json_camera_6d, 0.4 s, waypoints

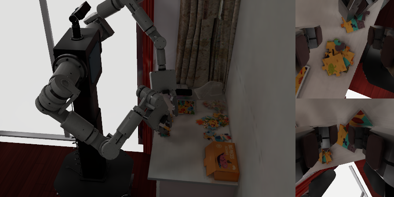R 115 185 1966, 32 49 81, -57 78 -25, 36. L 114 107 1999, 11 98 16, -97 14 -20, 102. Camera 1284, 0 -83 -56
{"right": {"position": [0.115, 0.185, 1.966], "rotation": [0.756, 0.379, -0.534, -0.570, 0.782, -0.252], "gripper": 0.036}, "left": {"position": [0.114, 0.107, 1.999], "rotation": [0.215, 0.136, -0.967, -0.971, 0.137, -0.196], "gripper": 0.102}}

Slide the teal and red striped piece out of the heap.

{"right": {"position": [0.108, 0.216, 1.924], "rotation": [0.752, 0.379, -0.538, -0.576, 0.776, -0.257], "gripper": 0.037}, "left": {"position": [0.114, 0.108, 1.999], "rotation": [0.215, 0.136, -0.967, -0.971, 0.136, -0.196], "gripper": 0.102}}
